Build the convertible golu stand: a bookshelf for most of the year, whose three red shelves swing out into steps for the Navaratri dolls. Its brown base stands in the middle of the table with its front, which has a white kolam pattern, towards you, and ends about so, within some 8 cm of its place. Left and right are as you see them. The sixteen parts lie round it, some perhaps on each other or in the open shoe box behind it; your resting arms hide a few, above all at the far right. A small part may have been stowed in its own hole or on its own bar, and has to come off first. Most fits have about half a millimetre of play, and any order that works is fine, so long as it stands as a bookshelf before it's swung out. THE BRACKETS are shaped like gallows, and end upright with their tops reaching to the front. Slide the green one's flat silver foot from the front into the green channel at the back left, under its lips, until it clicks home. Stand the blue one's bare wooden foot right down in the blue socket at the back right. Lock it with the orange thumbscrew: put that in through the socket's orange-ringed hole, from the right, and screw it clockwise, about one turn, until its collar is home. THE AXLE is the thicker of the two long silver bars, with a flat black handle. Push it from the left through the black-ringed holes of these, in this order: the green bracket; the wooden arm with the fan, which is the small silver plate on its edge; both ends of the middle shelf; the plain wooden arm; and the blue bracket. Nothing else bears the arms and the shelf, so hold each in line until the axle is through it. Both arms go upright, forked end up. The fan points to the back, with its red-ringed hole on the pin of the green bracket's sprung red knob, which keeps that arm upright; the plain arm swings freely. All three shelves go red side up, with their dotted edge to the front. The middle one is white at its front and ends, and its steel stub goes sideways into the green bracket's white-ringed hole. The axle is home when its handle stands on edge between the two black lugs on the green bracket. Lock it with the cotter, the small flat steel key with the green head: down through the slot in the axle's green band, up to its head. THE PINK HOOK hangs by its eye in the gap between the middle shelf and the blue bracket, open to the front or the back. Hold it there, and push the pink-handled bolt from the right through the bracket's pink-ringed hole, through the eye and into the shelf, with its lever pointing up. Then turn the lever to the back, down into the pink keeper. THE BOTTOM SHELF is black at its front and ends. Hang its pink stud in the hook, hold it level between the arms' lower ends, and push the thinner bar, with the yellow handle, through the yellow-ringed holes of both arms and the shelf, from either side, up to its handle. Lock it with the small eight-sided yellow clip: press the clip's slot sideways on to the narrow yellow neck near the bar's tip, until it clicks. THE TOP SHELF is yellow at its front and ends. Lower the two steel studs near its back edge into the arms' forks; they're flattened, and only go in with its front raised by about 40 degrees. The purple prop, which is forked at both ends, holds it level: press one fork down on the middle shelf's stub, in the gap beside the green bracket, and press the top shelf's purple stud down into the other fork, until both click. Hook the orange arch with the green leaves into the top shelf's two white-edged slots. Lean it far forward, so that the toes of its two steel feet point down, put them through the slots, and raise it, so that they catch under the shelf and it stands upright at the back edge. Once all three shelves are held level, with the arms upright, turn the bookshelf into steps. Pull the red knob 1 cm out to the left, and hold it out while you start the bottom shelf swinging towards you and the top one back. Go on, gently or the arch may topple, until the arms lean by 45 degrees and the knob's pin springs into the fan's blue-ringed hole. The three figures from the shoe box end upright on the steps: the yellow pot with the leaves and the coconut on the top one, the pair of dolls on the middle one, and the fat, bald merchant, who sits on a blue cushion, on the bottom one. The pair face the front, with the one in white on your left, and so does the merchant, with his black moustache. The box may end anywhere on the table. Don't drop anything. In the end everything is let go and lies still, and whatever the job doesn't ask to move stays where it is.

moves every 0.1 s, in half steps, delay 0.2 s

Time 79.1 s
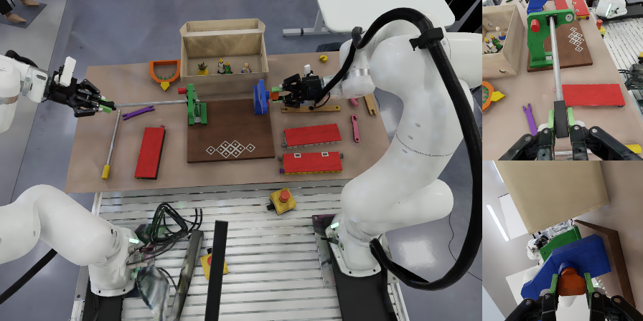C564 R526712420401511494513596473042e592606355 L392693392577564504506499400017e359599281

hold
hold
hold
hold
